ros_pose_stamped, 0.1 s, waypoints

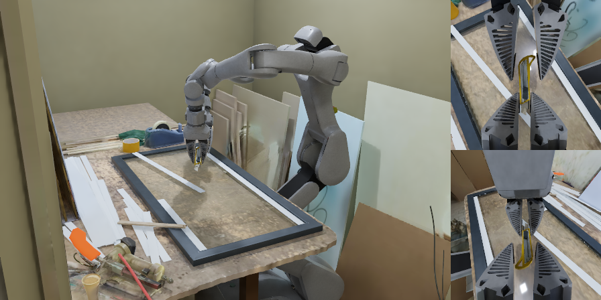R 422 -123 129, 24 60 -77, 92 -38 -1, 59. L 448 -71 106, -9 -22 -97, -92 39 0, 29. Camera 975 1684 816, -32 -88 -34, -94 35 0
right_pose: {position: {x: 0.4219, y: -0.1232, z: 0.1287}, orientation: {x: -0.782, y: -0.521, z: -0.281, w: 0.193}}
right_gripper: {position: 0.0594}
left_pose: {position: {x: 0.4475, y: -0.0706, z: 0.1063}, orientation: {x: 0.551, y: -0.826, z: 0.066, w: 0.098}}
left_gripper: {position: 0.0290}

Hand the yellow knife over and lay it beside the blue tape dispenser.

right_pose: {position: {x: 0.4248, y: -0.1165, z: 0.1231}, orientation: {x: -0.783, y: -0.521, z: -0.284, w: 0.188}}
left_pose: {position: {x: 0.4475, y: -0.0709, z: 0.1062}, orientation: {x: 0.552, y: -0.825, z: 0.067, w: 0.100}}
left_gripper: {position: 0.0243}
